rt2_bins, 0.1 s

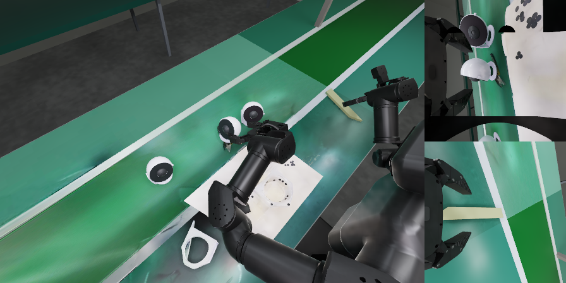R 263 -672 44, 46 -18 -87, -37 -93 0, 108. L 531 -49 99, 82 -3 -57, 11 99 9, 108. Camera 232 367 807, 39 -35 -85, -67 -75 0

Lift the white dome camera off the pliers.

0 128 128 128 128 128 128 0 131 127 126 128 128 128 0
